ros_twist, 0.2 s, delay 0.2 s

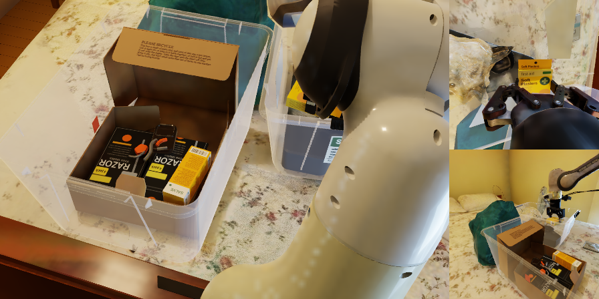R 588 105 207, -12 -1 -99, -99 10 12, 79. Camera -208 9 936, 62 23 -75, 36 -93 0

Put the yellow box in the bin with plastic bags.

twist: {linear: {x: -0.001, y: 0.000, z: -0.107}, angular: {x: 0.02, y: -0.02, z: 0.02}}
gripper: {position: 0.038}
